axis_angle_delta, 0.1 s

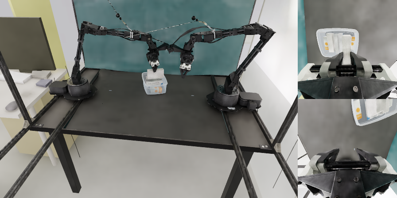R 27 -194 184, 0 17 -99, 100 -1 0, 63. L 117 -20 154, 4 -17 -98, -96 -29 1, 19. Camera -985 -125 665, 83 11 -55, 13 -99 0

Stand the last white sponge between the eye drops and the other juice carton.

right position: -0.1 0.2 0.1; rotation: 0.74 0.66 0.12 0.3
left gripper: 0.0
